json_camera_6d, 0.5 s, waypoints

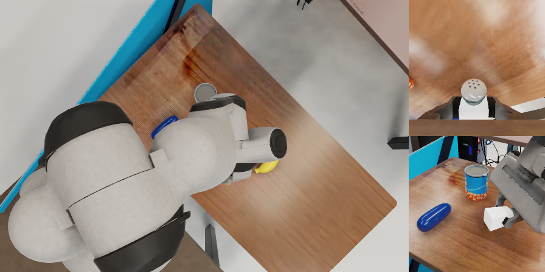R 23 41 964, -52 8 85, 11 99 -3, 33. Camera 1015, 0 -5 -100
{"arm": {"position": [0.023, 0.041, 0.964], "rotation": [0.846, -0.077, 0.527, 0.110, 0.993, -0.031], "gripper": 0.033}}

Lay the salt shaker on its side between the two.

{"arm": {"position": [0.018, 0.046, 0.986], "rotation": [0.865, -0.025, 0.501, 0.060, 0.997, -0.054], "gripper": 0.028}}
